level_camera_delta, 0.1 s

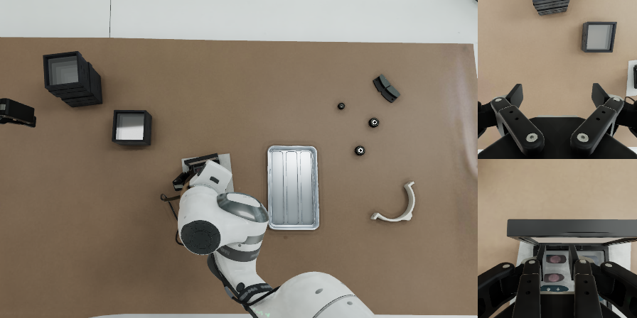R -89 859 103, -11 87 47, 97 0 24, 28. L -414 571 155, 1 100 3, 100 -1 0, 88. Camera 886, 3 99 15, 100 -3 0

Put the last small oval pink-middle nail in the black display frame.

R501481496499501501499 L500500500500500500496
